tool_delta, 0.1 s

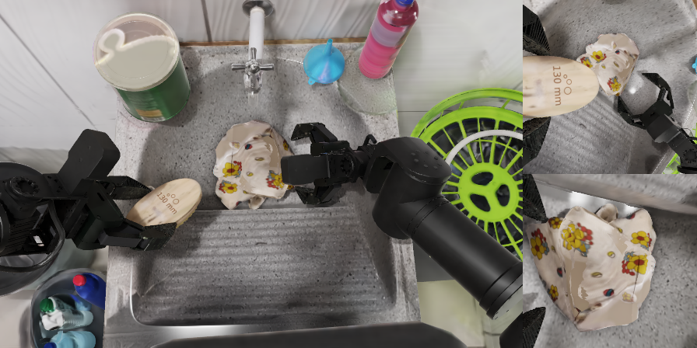R 62 964 290, -46 85 25, -9 -32 94, 95. L -156 764 153, 54 81 20, 61 -22 -76, 69. Camera 822, 0 96 27, 100 0 0

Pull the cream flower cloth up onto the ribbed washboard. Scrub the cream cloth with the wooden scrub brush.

R503498506499500499500 L500500500500500500459
